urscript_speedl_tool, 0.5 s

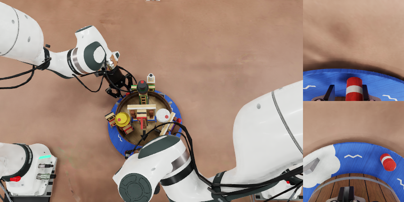R -33 734 40, 0 96 26, -100 -1 4, 9. L -124 810 304, 35 84 -42, 77 0 64, 40. Camera 849, 0 95 32, 100 0 0

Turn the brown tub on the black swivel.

speedl(in_tool([0.001, 0.006, 0.000, 0.02, -0.01, 0.05]), a=5) # right
rq_move(255) # right
speedl(in_tool([-0.011, -0.103, 0.012, -0.23, 0.01, -0.34]), a=5) # left
rq_move(138) # left
